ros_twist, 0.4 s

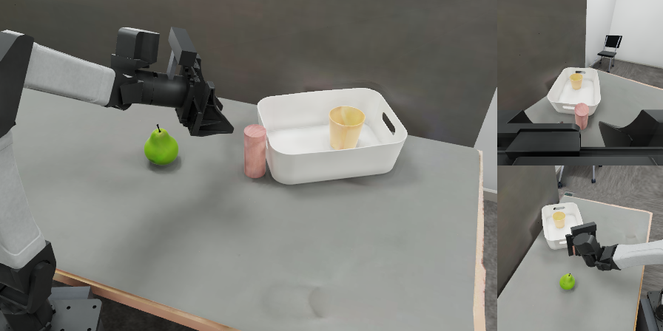R 290 335 145, 91 25 -32, 26 -96 0, 74. Camera 313 -457 688, 3 77 -64, 100 -3 0

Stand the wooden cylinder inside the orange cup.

twist: {linear: {x: -0.001, y: 0.000, z: -0.001}, angular: {x: 0.00, y: 0.00, z: 0.00}}
gripper: {position: 0.074}
